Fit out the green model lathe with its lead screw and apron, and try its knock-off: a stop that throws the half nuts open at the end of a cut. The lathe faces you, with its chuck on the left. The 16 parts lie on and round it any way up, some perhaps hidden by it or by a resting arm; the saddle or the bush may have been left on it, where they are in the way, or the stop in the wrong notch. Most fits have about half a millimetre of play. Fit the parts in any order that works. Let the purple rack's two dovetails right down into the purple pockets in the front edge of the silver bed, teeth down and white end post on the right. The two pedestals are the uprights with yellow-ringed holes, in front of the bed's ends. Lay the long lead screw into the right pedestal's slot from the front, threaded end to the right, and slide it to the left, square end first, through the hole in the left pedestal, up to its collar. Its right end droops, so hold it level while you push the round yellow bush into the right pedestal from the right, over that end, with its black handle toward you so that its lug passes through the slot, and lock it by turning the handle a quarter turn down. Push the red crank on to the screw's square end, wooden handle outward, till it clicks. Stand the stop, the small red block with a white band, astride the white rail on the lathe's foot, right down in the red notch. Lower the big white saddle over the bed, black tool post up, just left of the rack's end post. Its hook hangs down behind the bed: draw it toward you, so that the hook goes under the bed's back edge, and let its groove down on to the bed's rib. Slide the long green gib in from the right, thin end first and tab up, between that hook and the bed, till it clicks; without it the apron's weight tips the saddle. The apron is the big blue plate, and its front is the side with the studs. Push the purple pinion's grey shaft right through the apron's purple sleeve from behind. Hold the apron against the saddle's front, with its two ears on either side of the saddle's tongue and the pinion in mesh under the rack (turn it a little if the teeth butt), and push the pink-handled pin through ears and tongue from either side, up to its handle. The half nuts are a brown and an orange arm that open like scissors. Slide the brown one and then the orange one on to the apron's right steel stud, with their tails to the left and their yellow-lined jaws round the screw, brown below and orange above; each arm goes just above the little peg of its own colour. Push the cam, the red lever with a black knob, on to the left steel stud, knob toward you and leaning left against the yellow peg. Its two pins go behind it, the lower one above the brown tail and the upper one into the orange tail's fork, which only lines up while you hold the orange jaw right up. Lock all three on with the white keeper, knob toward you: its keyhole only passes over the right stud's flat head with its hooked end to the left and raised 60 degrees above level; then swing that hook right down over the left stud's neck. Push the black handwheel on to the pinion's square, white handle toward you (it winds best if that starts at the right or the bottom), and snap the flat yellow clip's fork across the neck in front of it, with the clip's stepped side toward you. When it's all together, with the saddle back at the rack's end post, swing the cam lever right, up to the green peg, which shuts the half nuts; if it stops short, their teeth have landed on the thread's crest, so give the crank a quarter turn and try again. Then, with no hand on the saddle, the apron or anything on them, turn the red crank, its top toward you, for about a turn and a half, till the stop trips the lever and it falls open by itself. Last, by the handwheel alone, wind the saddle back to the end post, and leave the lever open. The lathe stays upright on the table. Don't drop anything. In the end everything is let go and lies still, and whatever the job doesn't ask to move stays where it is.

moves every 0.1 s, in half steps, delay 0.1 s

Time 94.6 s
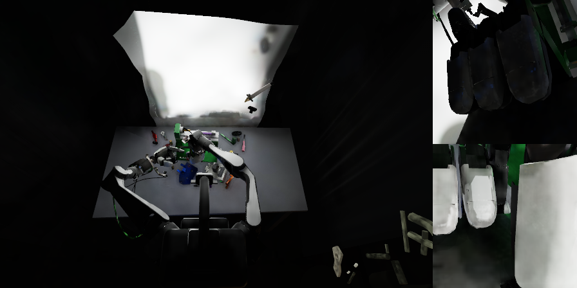C560 R473811426515557581501418558007 L455781392571430493541533585089

R496496502
R496496500
R498500498
R496500498
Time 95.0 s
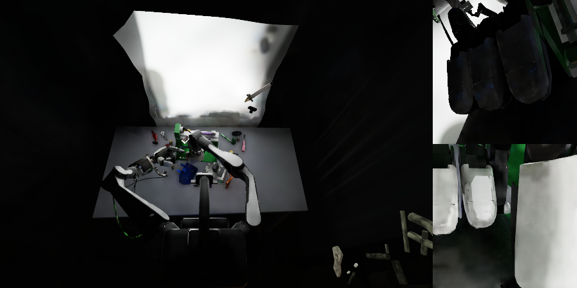C560 R473811427515557581501418558007 L455781392571430493541533585089

R498502498
R500504500
R498502502
R498498502
R492498499
R488498501
R488500501
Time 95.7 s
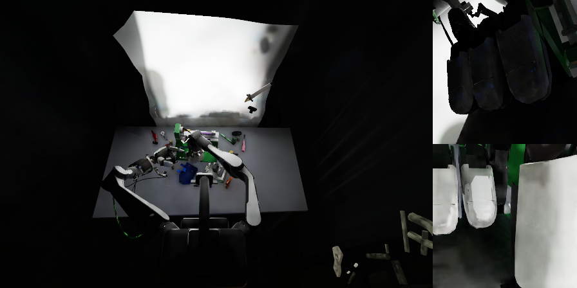C560 R472811427515557581501418558007 L455781392571430493541533585089

R492502499
R496500500
R498496502
R496496500
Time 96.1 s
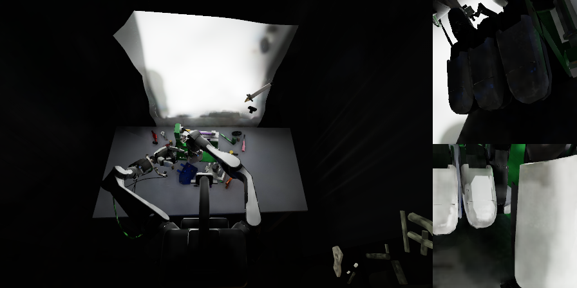C560 R471811427515557581501418557007 L455781392571430493541533585089

R494496498
R494498498
R494500498
R496502498
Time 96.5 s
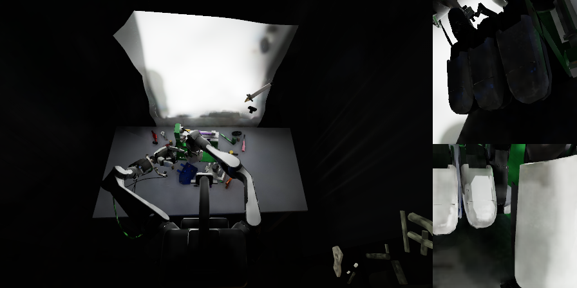C560 R471811427515557581501418557007 L455781392571430493541533585089

R498502500
hold
R496498500
hold
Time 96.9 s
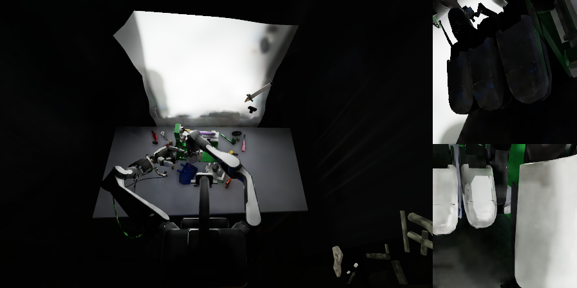C560 R470811427515557581501418557007 L455781392571430493541533585089

hold
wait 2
R492498501
R488498501
R484498501
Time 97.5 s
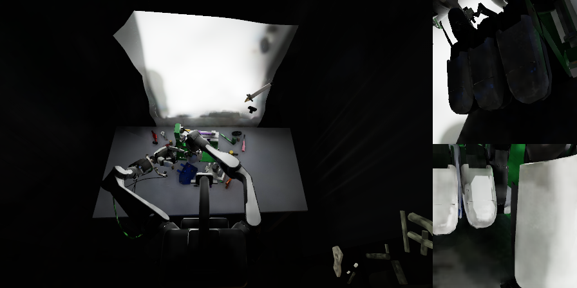C560 R470811427516557581500418558007 L455781392571430493541533585089

R482498501
R482498501
R484498501
R490498501
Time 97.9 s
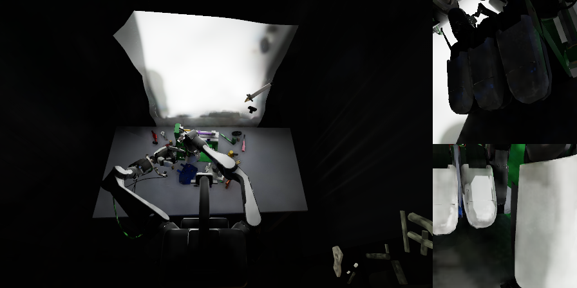C560 R467811427515557581500418557007 L455781392571430493541533585089

R496498500
hold
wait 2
R500498502500502500514
R500498502500502500513
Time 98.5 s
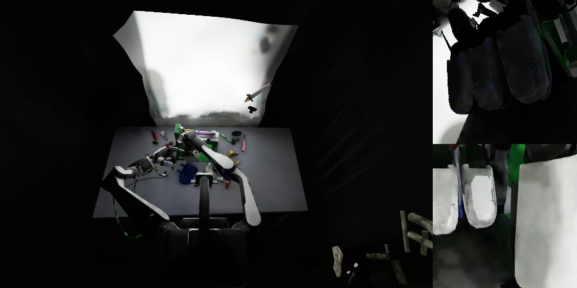C560 R467811427515557581500418557007 L455781392571430493541533585089

R498498500500500502508
hold
hold
hold
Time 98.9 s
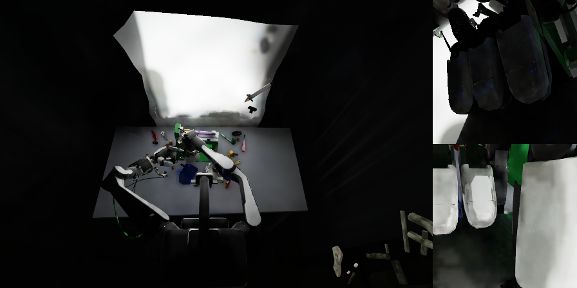C560 R466811426515557580500419558011 L455781392571430493541533585089

hold
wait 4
R501494492500500498511
R501486484500500498511
R504478470500498500511
